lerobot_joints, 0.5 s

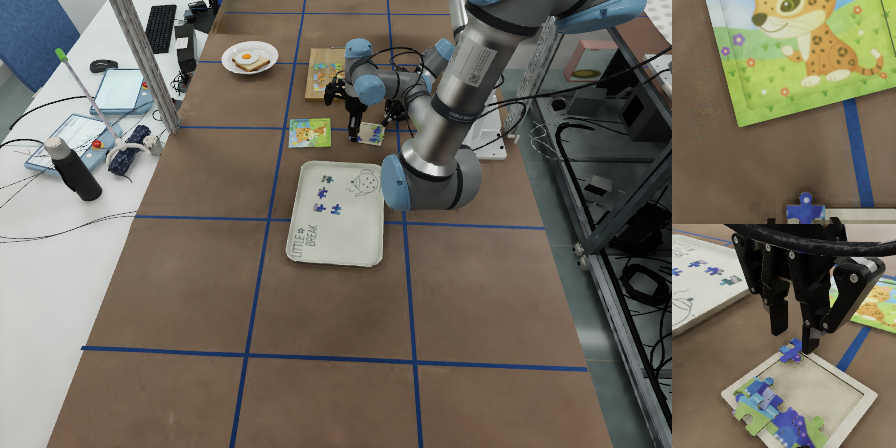R joints -5 -66 89 -36 46 46, 247 -23 18, 64 42 -64, 55 -84 0, 0. L joints -21 -132 -89 -93 -104 -65, 351 48 28, 0 0 -100, -19 -98 0, 41. Camera 375 1115 984, 3 -59 -81, -100 -3 -1
{"right_j1.pos": -5.0, "right_j2.pos": -65.6, "right_j3.pos": 88.9, "right_j4.pos": -36.2, "right_j5.pos": 45.7, "right_j6.pos": 45.7, "right_grip.pos": 0, "left_j1.pos": -21.5, "left_j2.pos": -131.6, "left_j3.pos": -89.2, "left_j4.pos": -93.2, "left_j5.pos": -104.5, "left_j6.pos": -65.1, "left_grip.pos": 47}

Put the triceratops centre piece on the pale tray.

{"right_j1.pos": -5.0, "right_j2.pos": -65.6, "right_j3.pos": 88.9, "right_j4.pos": -36.2, "right_j5.pos": 45.7, "right_j6.pos": 45.7, "right_grip.pos": 0, "left_j1.pos": -21.3, "left_j2.pos": -132.0, "left_j3.pos": -88.1, "left_j4.pos": -94.0, "left_j5.pos": -104.3, "left_j6.pos": -64.8, "left_grip.pos": 47}
